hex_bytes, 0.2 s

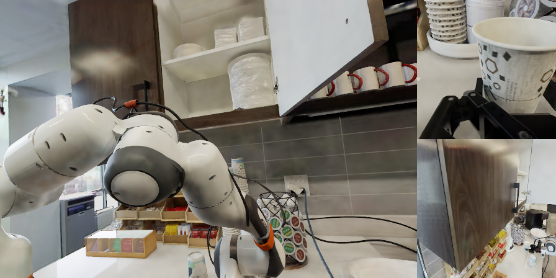R 128 426 816, 30 24 92, 95 1 -31, 74. Camera 471, 1 -8 100, 100 9 0

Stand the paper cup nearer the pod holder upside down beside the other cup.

7FB7FF805800800800260
